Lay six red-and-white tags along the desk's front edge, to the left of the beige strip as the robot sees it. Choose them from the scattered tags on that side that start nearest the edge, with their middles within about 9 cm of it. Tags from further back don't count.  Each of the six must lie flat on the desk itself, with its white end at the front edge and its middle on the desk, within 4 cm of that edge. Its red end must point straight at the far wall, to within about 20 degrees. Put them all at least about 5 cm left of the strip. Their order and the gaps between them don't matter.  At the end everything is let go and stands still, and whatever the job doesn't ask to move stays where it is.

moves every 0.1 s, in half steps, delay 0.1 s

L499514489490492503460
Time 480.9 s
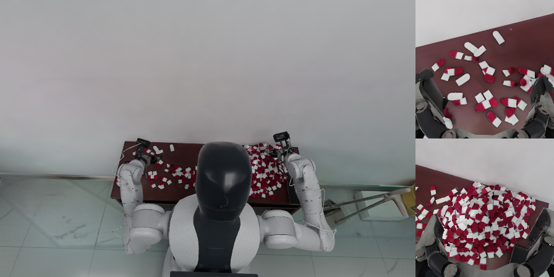C558 R596771416478559577596498529121e627773300 L425800421521558579597500474120e426792299

L496526480481484503460
L501548461466470505460
L498568446451458506460
L507580437442452497460e503502530
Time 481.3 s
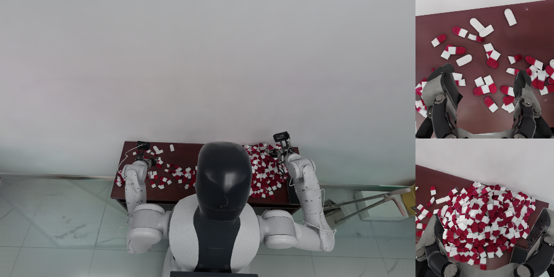C558 R596771416478559577596498529121e627773300 L422809414504574567600500493070e425792300

L504588432437446493471e332422538
L499596430437448489487
L477616410426442490500e294348577
L466620407428442489500e379390567
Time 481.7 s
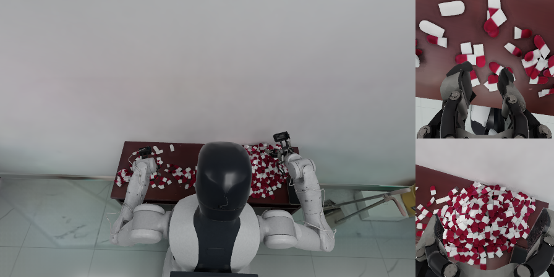C558 R596771416478559577596498529121e627773300 L426826403497594534596493527034e409783307

L455602424442452493500e453446548
L477564465472476495500
L494538489492492498500
L501520497
